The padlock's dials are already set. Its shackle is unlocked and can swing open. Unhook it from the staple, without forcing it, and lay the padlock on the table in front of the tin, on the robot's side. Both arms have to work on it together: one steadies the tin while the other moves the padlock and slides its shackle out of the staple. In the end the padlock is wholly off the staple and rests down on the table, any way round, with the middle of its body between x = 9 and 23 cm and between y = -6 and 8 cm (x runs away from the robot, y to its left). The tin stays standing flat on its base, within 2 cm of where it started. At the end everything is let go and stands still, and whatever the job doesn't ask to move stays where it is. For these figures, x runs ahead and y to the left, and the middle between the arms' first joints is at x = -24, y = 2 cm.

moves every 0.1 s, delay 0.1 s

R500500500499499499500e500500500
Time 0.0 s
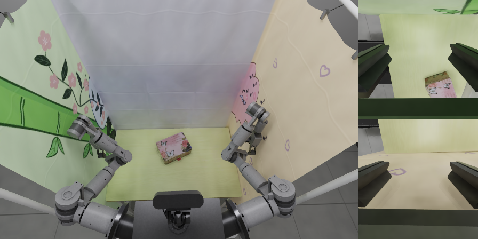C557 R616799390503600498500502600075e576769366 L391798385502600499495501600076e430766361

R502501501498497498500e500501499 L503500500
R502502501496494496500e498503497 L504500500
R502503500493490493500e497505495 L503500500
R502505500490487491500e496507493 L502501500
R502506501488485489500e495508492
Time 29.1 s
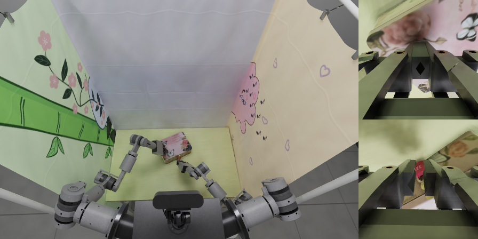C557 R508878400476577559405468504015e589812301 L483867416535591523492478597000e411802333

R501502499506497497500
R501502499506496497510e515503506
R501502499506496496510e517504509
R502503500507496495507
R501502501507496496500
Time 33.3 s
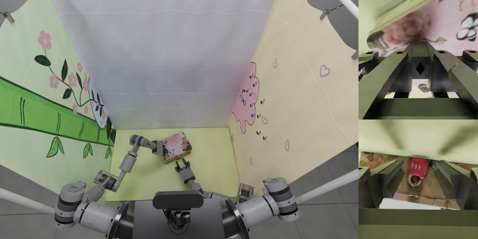C557 R508884404468543584409511459044e601814308 L483867415535591523492478597000e411802333

R499501504497500501500
R499500504498500501500
R499500503498500501500
R499500503
R499501503e502499508
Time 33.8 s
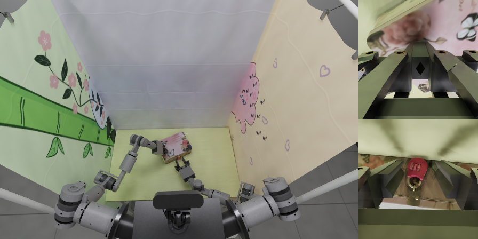C557 R507884405467546582409508459044e602814310 L483867415535591523492478597000e411802333

R499501502499500501500e503499509
R499500502
R500500502
R500501502499500500500
R499501503
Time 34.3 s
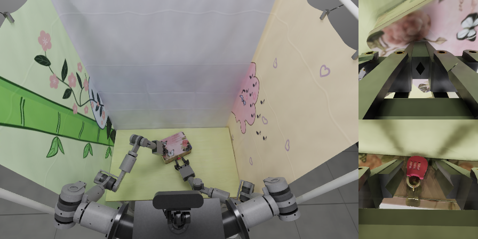C557 R507885406466547582409507459044e602813313 L483867415535591523492478597000e411802333

R499500502
R499499501
R500501502
R500501502
R499501502
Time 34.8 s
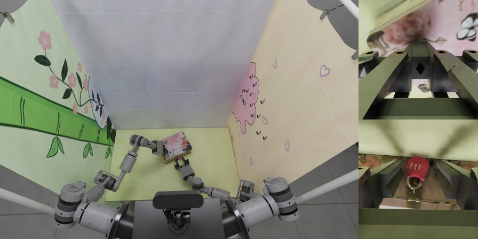C557 R507885407467547582409507459044e602813314 L483867415535591523492478597000e411802333

hold
R499500501499500500495
R500500500499500500495e502499504
R500499500500500501490
R500499500500500500490
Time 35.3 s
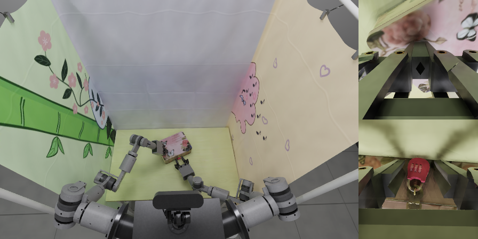C557 R506885408466548581409506458038e602813315 L483867415535591523492478597000e411802333

R500500500500500500490
R500500500500500500490
R500500500500500500495
R500500500500500500495
R500500500500500500495
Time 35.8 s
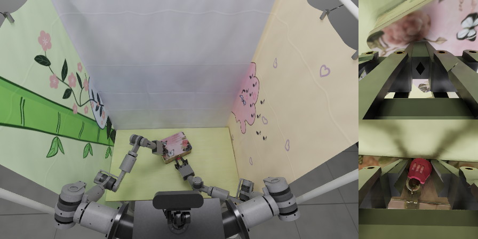C557 R506885407466548581409506458032e602813315 L483867415535591523492478597000e411802333

R500500500500500500505
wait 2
R500499500496501502500
R500499499491503504500
R501499499492503504500
R501499499493503504500
R501500498492504503500
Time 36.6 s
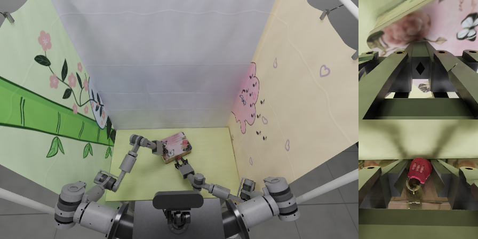C557 R506885407467555576408497462032e603813316 L483867415535591523492478597000e411802333

R500499498492504503500
R501499498492504503500
R501499498492504503500
R500499498492504503500
R500500499495502502500
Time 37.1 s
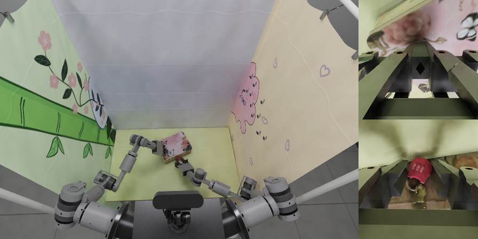C557 R506884406469565569405488470032e603812319 L483867415535591523492478597000e411802333

R500499499495502502500
R500499498493504502500
R500499498492504503500
R500499499495503502500
R500499499496503501500
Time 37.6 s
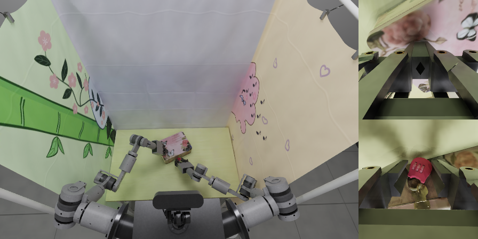C557 R507884405471571564405481477032e602811321 L483867415535591523492478597000e411802333

R499499498494503502500
R499499498493504503500
R499498499495503502500
R500499499495502502500
R500499499494503503500
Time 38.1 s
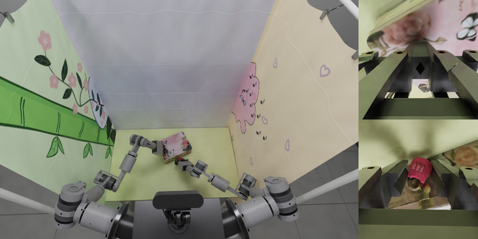C557 R507883405472577558404476485032e600810323 L483867415535591523492478597000e411802333

R499498499494504503500
R499498498495503502500
R500498498495503502500
R499498499494503502500
R499498499494503502500
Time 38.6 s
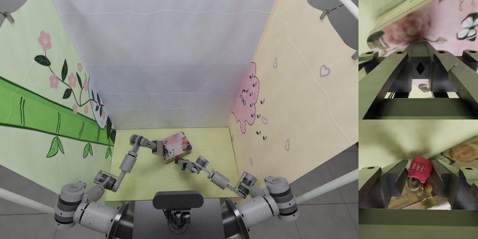C557 R507882404472582551404471494032e599809325 L483867415535591523492478597000e411802333

R499498499494503502500
R499499499496502502500
hold
hold
hold
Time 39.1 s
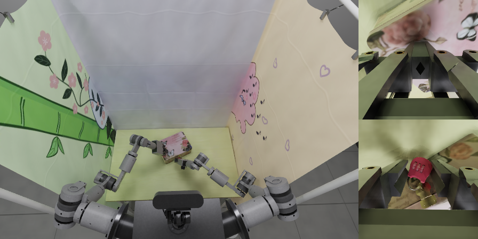C557 R507882404472584547405469499032e598809327 L483867415535591523492478597000e411802333

hold
R500499499499501500500
R499498498497501501500
R499498499497501501500
R499498499497501501500
R499499499497501501500
R499498499497501501500
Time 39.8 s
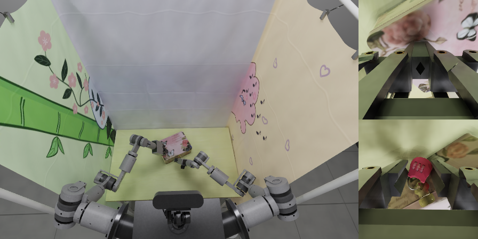C557 R506880404471585543406467502032e597808328 L483867415535591523492478597000e411802333

R499497499497501501500
R499498500497502501500
R499498500496502501500
R499498499497501501500
R500498500498500501500
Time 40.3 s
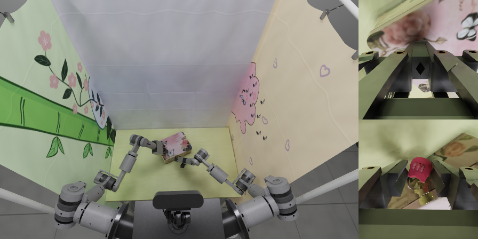C557 R506880403471587539406466506032e596807330 L483867415535591523492478597000e411802333

R501498500498500500500
R501497500497501500500
R500497500497501501500e501497509
Re503497507
R501499500
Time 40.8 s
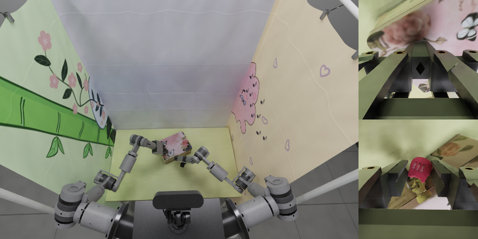C557 R505878403470589535406465508032e596806332 L483867415535591523492478597000e411802333

R502499500
R502498500499500499500
R502498501
hold
R501499499
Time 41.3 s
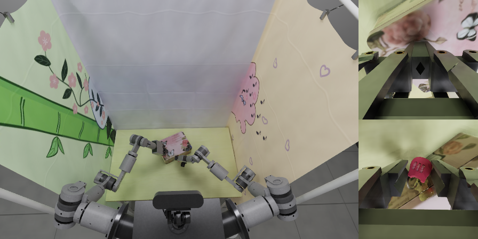C557 R506878403471589535406466508032e596806333 L483867415535591523492478597000e411802333

R502499499500499498500
R502499499
R501498500501500498500
R501499500
R501499498
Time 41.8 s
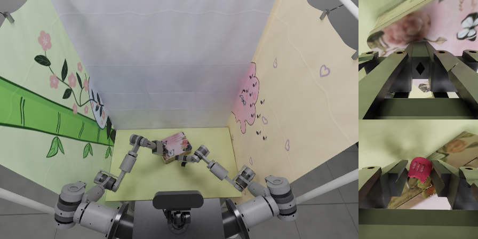C557 R508878404474590536405469507032e596805334 L483867415535591523492478597000e411802333

R501499498500500499500
R501500498
R501500498500500498500
R501500497
R501499497
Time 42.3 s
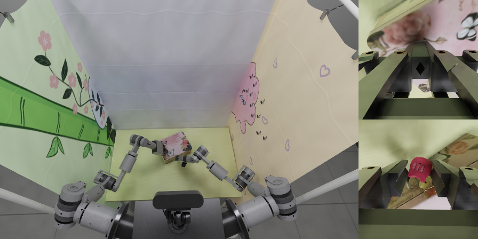C557 R509878403476590536404471507032e595805334 L483867415535591523492478597000e411802333

R501499498500500499500
R501500498
R501500498500500498500
R501500498
R501499497
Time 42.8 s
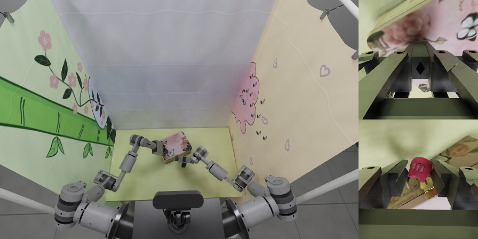C557 R509877402478591536404474506032e595805334 L483867415535591523492478597000e411802333

R501499497500501499500
R501500497e499498505
R501500498500500498500e500498506
R500499498
R500499498
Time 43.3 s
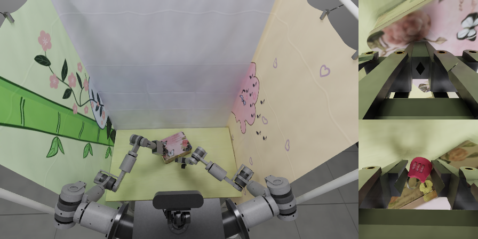C557 R509877401479591537403475506032e594805334 L483867415535591523492478597000e411802333

R501500497500500499500
R501500497500500498500
R501500498
hold
hold
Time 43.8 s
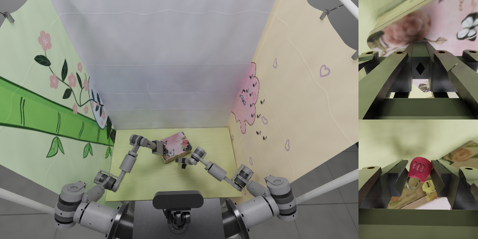C557 R510877400481591537403477506032e593804335 L483867415535591523492478597000e411802333

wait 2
R497499495494503501500
R495499489487506503500
R493499488486507504500
R493500490487507504500
R496500494492504502500
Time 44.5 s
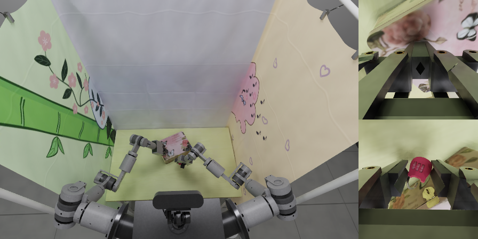C557 R508877395480596521405476520032e589802338 L483867415535591523492478597000e411802333

R496502495492503501500
R495504492490504502500
R496503494492504502500
R497504495492504501500
R497505496492504500500e494491512
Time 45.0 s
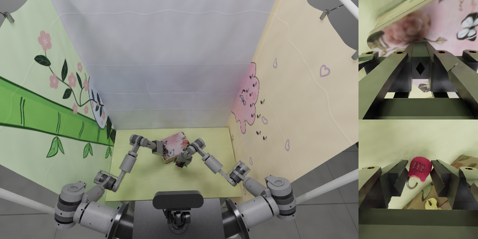C557 R507879392479598507407478531032e585799341 L483867415535591523492478597000e411802333

R497505497493503500500
R497503498494502501500
R499502498496502501500
R499502498497501500500
R499504499497501500500
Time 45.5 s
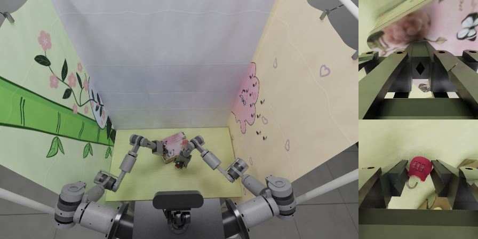C557 R506881391480598498409482537032e582795345 L483867415535591523492478597000e411802333

R498504499497502500500
R499503499497502500500
R499503499
R499503499498501500500
R499502499497501500500e500495507
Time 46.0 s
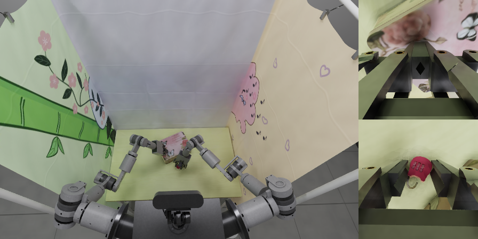C557 R506883390480598494410484540032e580794346 L483867415535591523492478597000e411802333

R499502499e501496506
R500502500498501500500
hold
R499501500
R499502500
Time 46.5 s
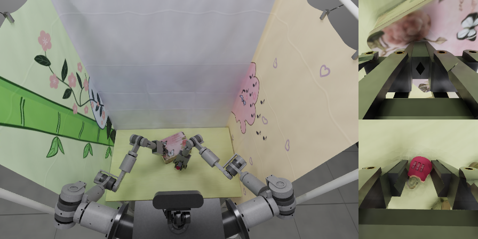C557 R505884389480598491410485542032e580792348 L483867415535591523492478597000e411802333

R500502500
R500502500
R500502500
R500502499
R500502500
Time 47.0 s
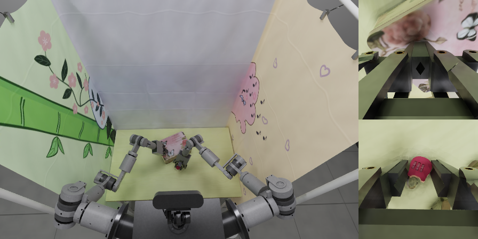C557 R505885390480598491410485542032e580792348 L483867415535591523492478597000e411802333

R500502500
hold
hold
hold
hold
R499500500500500501514
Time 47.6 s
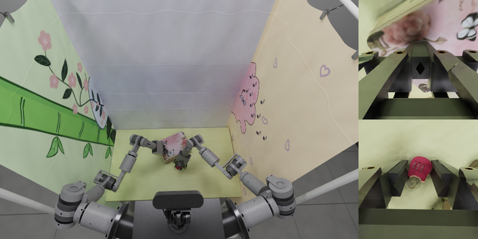C557 R505885390480598491410485542032e579792348 L483867415535591523492478597000e411802333

R500500500500500500514
R500501500500500500511
hold
hold
hold
